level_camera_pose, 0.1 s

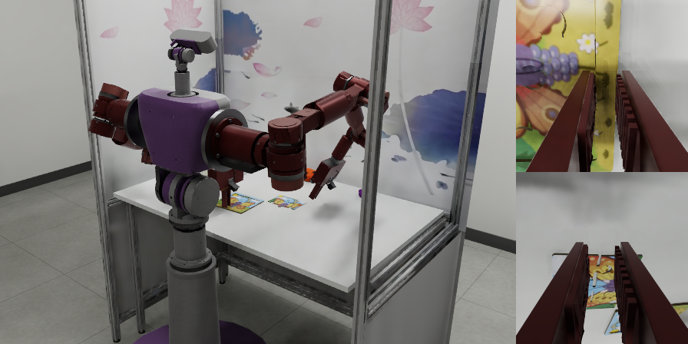R 213 789 1907, -44 89 10, -48 -14 -87, 12. L -122 821 1905, -2 100 -1, -59 -2 -81, 10. Camera 845, 0 34 94, 100 0 0
R553697727456589510452486413012 L470705726498600499441498419010

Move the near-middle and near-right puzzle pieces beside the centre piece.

R554697727456589510452486413011 L470706726499600499441498419009
